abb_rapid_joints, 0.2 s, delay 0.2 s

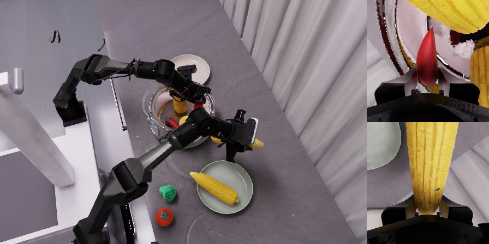R joints 16 124 -134 -19 63 60, 567 -211 204, 70 -13 -70, 52 76 38, 38. L joints -32 127 -128 15 67 -91, 493 44 132, 54 -7 -84, -69 54 -49, 32. Camera 216 -600 1073, 17 51 -84, 95 -32 0
T_ROB_R: MoveAbsJ [15.8,124.4,-133.6,-19.4,62.7,60.0], vmax, fine, tool0;
T_ROB_R: g_MoveTo 38.2;
T_ROB_L: MoveAbsJ [-32.3,127.1,-128.3,14.5,66.7,-91.1], vmax, fine, tool0;
T_ROB_L: g_MoveTo 31.5;

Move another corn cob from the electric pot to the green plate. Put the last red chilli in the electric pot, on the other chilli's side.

T_ROB_R: MoveAbsJ [8.1,125.5,-127.8,-10.5,62.1,57.1], vmax, fine, tool0;
T_ROB_R: g_MoveTo 0.0;
T_ROB_L: MoveAbsJ [-35.2,130.9,-125.1,16.1,61.3,-96.8], vmax, fine, tool0;
T_ROB_L: g_MoveTo 0.0;
